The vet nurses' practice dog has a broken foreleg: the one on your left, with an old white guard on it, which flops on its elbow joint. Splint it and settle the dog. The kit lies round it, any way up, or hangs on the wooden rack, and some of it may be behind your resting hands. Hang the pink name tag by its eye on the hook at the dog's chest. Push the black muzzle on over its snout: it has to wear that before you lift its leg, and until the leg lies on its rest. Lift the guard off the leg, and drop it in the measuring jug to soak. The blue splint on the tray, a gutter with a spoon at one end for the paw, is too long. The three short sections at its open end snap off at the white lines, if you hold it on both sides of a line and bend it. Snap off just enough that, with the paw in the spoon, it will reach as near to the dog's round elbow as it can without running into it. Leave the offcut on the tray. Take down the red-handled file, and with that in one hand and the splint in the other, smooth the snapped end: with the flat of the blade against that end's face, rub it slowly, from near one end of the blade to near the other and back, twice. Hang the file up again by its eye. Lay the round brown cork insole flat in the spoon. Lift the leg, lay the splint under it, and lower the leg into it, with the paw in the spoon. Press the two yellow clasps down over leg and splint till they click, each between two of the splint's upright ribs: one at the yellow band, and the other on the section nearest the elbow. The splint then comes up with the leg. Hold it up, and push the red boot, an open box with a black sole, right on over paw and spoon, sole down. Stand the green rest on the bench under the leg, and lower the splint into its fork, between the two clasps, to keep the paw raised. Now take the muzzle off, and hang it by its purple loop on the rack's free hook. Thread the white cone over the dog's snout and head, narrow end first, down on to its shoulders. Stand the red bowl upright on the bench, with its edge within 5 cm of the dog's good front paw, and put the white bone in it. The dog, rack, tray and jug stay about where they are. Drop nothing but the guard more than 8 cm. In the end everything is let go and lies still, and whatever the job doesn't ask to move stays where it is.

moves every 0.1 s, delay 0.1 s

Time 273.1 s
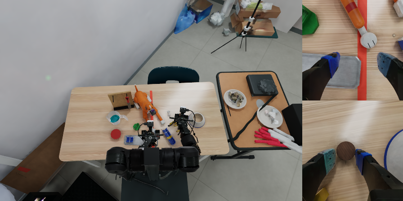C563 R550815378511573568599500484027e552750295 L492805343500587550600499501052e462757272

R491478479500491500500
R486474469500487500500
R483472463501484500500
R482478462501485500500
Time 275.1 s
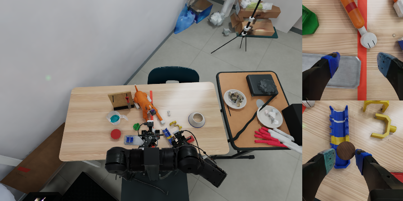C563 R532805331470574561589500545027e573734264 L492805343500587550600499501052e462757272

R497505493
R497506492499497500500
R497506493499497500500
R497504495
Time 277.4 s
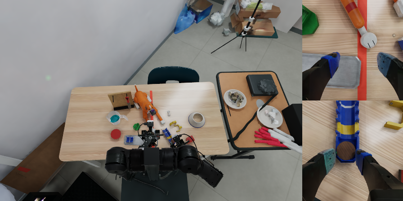C563 R530813328467574559587501549027e570738264 L492805343500587550600499501052e462757272

R501503502500500500514
R500502502500500500508
R500501502
hold
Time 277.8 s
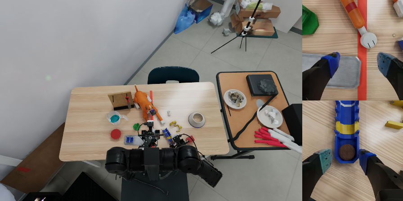C563 R530814328467574558587501549036e570738264 L492805343500587550600499501052e462757272

hold
R500499502
R500499502
hold
R501498500500500500522
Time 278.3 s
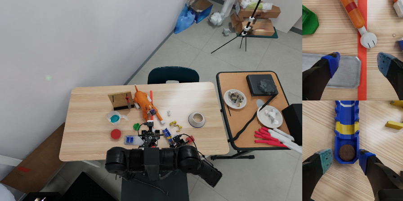C563 R530814328467574559587501549035e570738264 L492805343500587550600499501052e462757272

R502498498500500500522
R503497495501500500514
R504496493502500501500
R503497493
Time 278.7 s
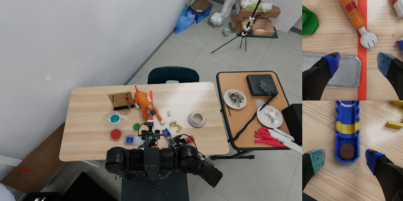C563 R530814327466573559587501549057e570738264 L492805343500587550600499501052e462757272

R504497495
R504496495502500501500
R505496495
R505498494501500501500
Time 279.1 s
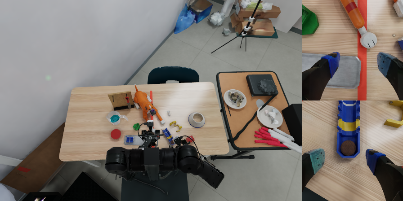C563 R532812325465571561587501550057e571736262 L492805343500587550600499501052e462757272

R504498495
R503500495
R502500497
R502500498
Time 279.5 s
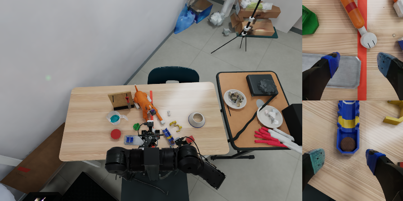C563 R532812324464570561587501550057e572735262 L492805343500587550600499501052e462757272

R502500498
R502500498
R502500498
R501500499
hold
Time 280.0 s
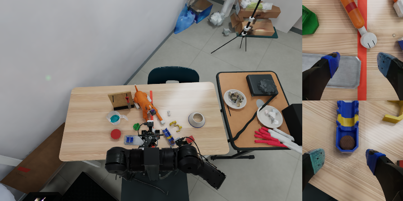C563 R533812324464571561587501550057e572735262 L492805343500587550600499501052e462757272

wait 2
R499501502
R498502504
R497506507
R496508511501500500500
R497509509501500500494
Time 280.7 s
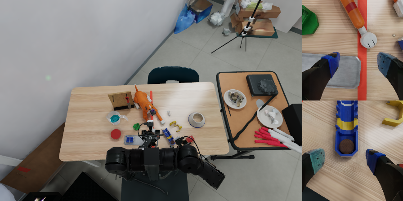C563 R532812326464570562587501549057e571736262 L492805343500587550600499501052e462757272

R496508507501500500494
R497507507
R497505506
R497505505
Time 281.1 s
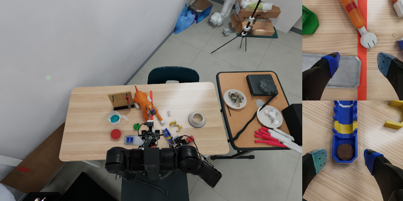C563 R531815328464569563587501549052e569739264 L492805343500587550600499501052e462757272

R497506505
R497504505
R499503504
R498503503
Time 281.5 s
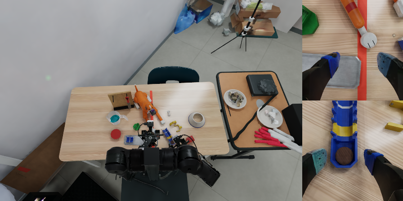C563 R530816330464569563587501549052e568741265 L492805343500587550600499501052e462757272

R499502502500500499460
R499501501500500500460
R499500501500500500461
R500501501500500499463
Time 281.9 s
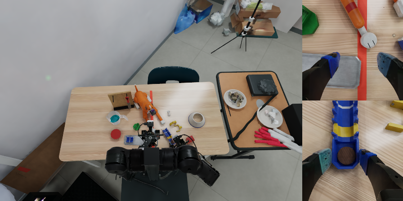C563 R530817330464569563587501549038e567741265 L492805343500587550600499501052e462757272

R500501501500500499463
R499500501500500500463
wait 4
R500499500 L501500500499502500500
R500498500 L502500501499504501500
R501496500 L504500502500509501500
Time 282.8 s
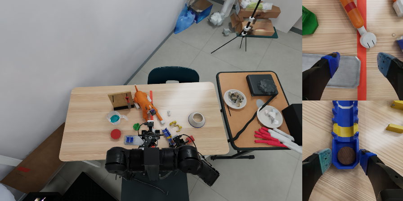C563 R530817330464569563587500549038e568741265 L493805343501587549600499499052e461757273

R501494499 L506502501500513501500
R501492499 L506503500500514501500
R500492498 L507502500500514501500
R501493499 L505501500500510501500
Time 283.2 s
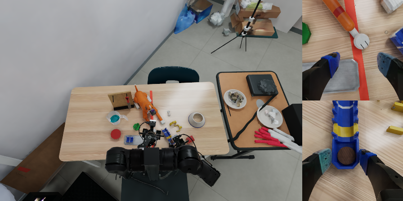C563 R529815330464570562587501550038e568740265 L496805344509587549599500483052e459757275

R501495499 L502501500500507501500e487501510
R501497499 L501502499499504500500e489501508
R501499499 L497501500
R502499500
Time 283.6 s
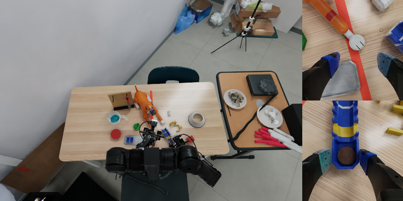C563 R529814330464570562587501550038e569739264 L497805344513587548597500474052e456757277

R502499499
R502499499 L499502499
hold
hold
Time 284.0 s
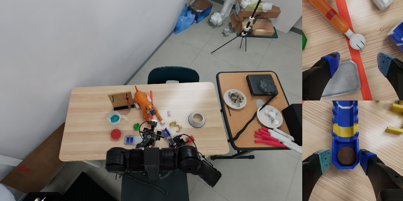C563 R529814329464570562587500550038e569739264 L497805344513587548597500474052e456757277

hold
L500503501
L501505502
L501510504
L502513507
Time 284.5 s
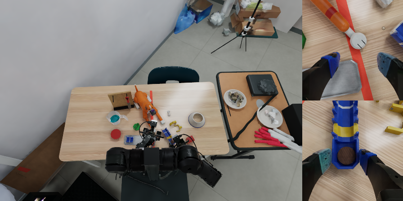C563 R529814329464570562587500550038e569739264 L497808344512587547597501474052e456757278

L503509505
L502508505500499500492e499500509
L503508505501499500492e499500510
L501509506501500501495
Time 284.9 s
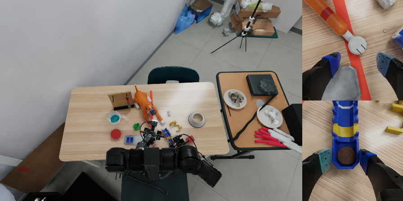C563 R529814329464570562587500550038e569739264 L498811346513587547597500475048e456757280

L500509503
L501507504
L503506504
L503505504
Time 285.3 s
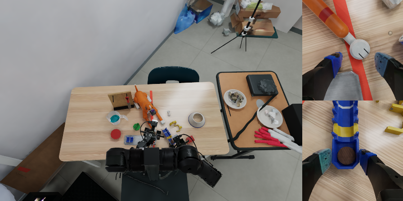C563 R529814329464570562587500550038e569739264 L498815347511587547597502474045e457757283

L502504504
L502502503e497500506
L502500502500500499460e497500505
L500499502501501500460
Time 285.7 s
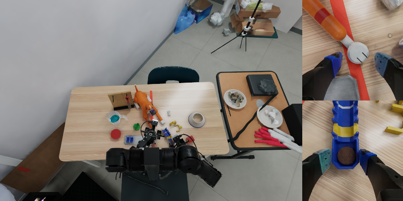C563 R529814329464570562587500550038e569739264 L498816348512587547597500475039e457757284

L499500501501500500468
L500500500500500500472
L500500500500500500472
L500500500500500500472
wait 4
L500498500499500499490
L500496501497500498490
L500492501493500496490
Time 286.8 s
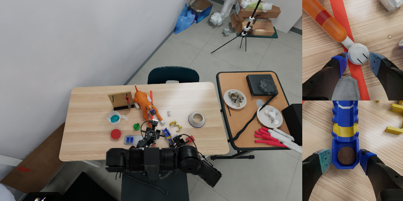C563 R529814329464570562587500550038e569739264 L498815348513588546597500474030e456757285

L500489501490500494490
R497500501 L499484502487500492490
R494500502 L499481504486499491490
R484500505 L499479506485499490490e489495523
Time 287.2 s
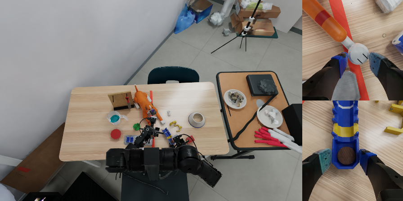C563 R529814329465570562587500549038e568740264 L498810349522593531596486475030e454756290

R475499508 L498479507485499490490e489493526
R465496512500500502490 L497481508486499491490
R462496513 L497484508487499492490
R468496512 L498487507490499494490
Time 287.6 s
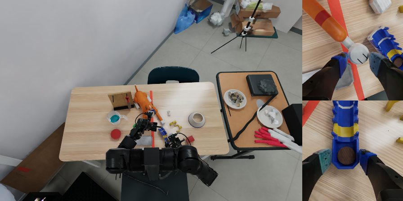C563 R519813332465571562588501548038e564744265 L497803350533594511593469480030e451754298

R471497510501500502490 L497488507490499494490
R475498509 L496488507489499494490e491489522
R477499508 L497489507490499494490e489488522
R485500506 L496490508490499495490
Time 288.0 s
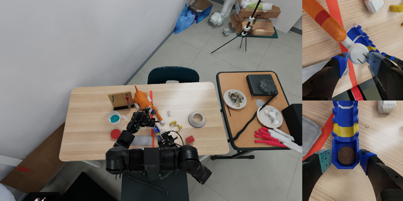C563 R508812336463568563588503548038e559748267 L496798353542591498590458486030e450751305

R490501504 L496490508490500495490
R491501503499501500490 L496491507491499495490
R494501503 L497495505495499497490e494490513
R497500502 L497496505495499498490e492489513
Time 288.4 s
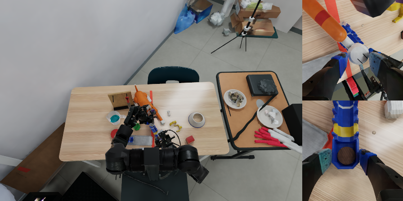C563 R505812337464569563588503547038e556749268 L494795355548587488587451491030e449747311

L497495505495499498490
L497495506494499498490
L498495505495500498490
L497497504496499498490
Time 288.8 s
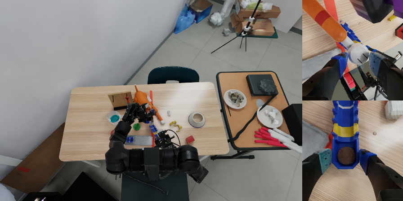C563 R505812337464569563588503547038e556750269 L494793356551584482585447494030e447743315

L498497504496499498490e497490510
L499498503497499499490e496492508
L499499502
hold
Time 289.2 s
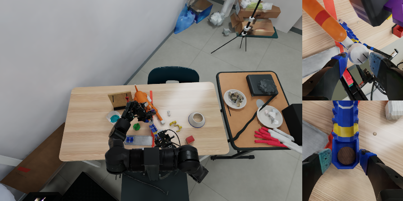C563 R505812337464569563588503547038e556750269 L493792357553582479584445496030e447741318

hold
R499500502
R497501504
R495502508
R493502510500499500490
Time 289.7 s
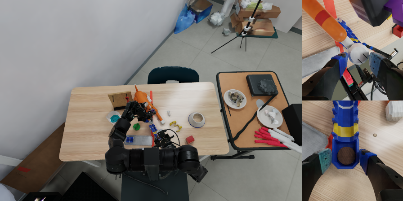C563 R504812339464569563588503547038e554751270 L493792357553582479584445496030e447741318

R491503513
R490503514
R490503514
R491503513
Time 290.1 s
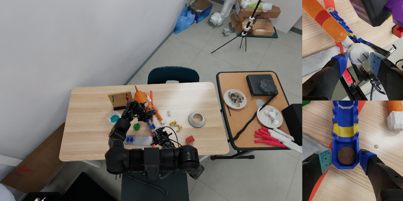C563 R501813344465569563588503547038e551753274 L493792357553582479584446497030e447741318

R494502508
R495502506
R495502505
R495501506
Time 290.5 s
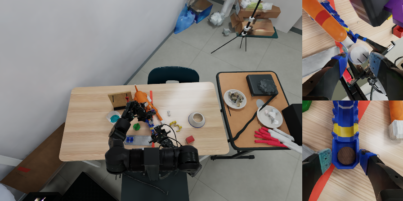C563 R499814347465569563588502547038e549754277 L493792357553582479584446497030e447741318

R495502506
R496504505
R497503503
R497502501
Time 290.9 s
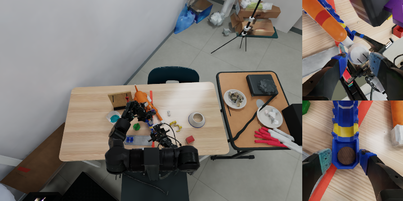C563 R498815349465570562588502547038e547754279 L493792357553582479584446497030e447741318

R498503501
R498502501
R499501501
R498500501
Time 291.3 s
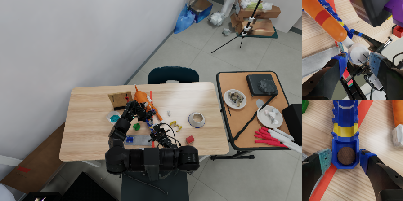C563 R498816350465570562588502547038e546754280 L493792357553582479584446497030e447741318

R498500500
R498499500
R498499500
hold
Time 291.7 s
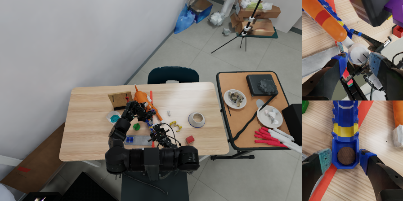C563 R498816350465570562588502547038e546754280 L493792357553582479584446497030e447741318

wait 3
R499500500500499500514
R500500500500499500514
R500500500500500500512
hold
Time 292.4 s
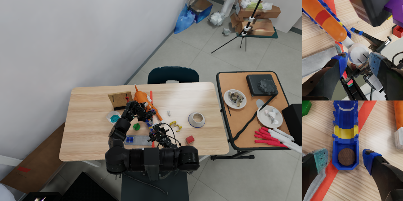C563 R497816350463569562588503548050e546754280 L493792357553582479584446497030e447741318

hold
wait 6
R502497497
R504493495
R507488489
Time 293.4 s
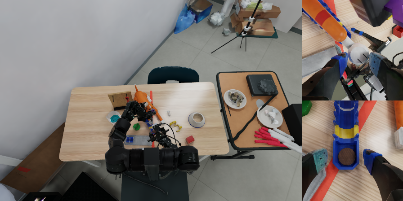C563 R497815349463569562587503549050e548754278 L493792357553582479584446497030e447741318

R510484485
R513483484498504501500
R516483487496507502500
R518488493494511504478
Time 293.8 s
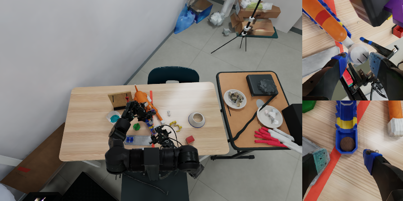C563 R502809343465571561589505545050e552752273 L493792357553582479584446497030e447741318

R519494497493514504478
R520498500491516504487
R519499501490517504500
R519498503491517504500
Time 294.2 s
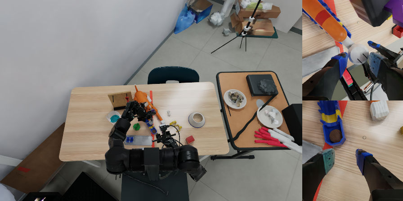C563 R510808343474577559596514524029e553751270 L493792357553582479584446497030e447741318

R517498502491517505500
R518499502490517505500
R518500502490517505500
R518499503491517505500
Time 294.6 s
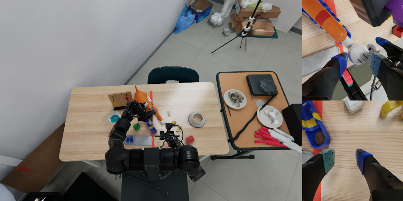C563 R517809343482583552598522498029e551752270 L493792357553582479584446497030e447741318

R518498504491517505500
R518497505492517504500e486505501 L500501500501500500490
R518497506492517504500e483505502 L501502499502500501490
R517497504491518505500 L502505497506500503490
